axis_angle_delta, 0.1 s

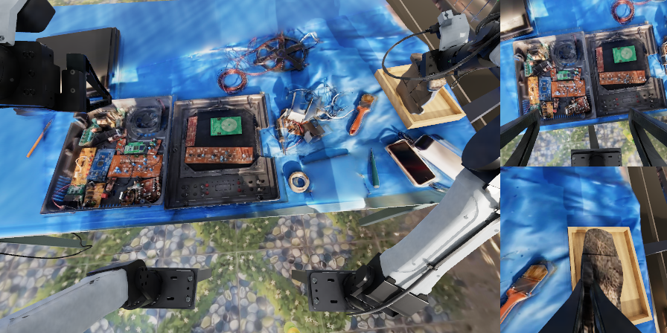R 544 -465 136, 67 -10 -74, 11 -97 23, 9. L 272 269 311, 47 -1 -88, -3 -100 -1, 98. Camera 56 0 541, 42 1 -91, 1 -100 -1

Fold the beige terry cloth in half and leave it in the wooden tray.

right position: 1.3 -2.2 -1.2; rotation: -0.34 -0.64 0.69 3.5; gripper: 0.0
left position: 0.0 0.0 0.0
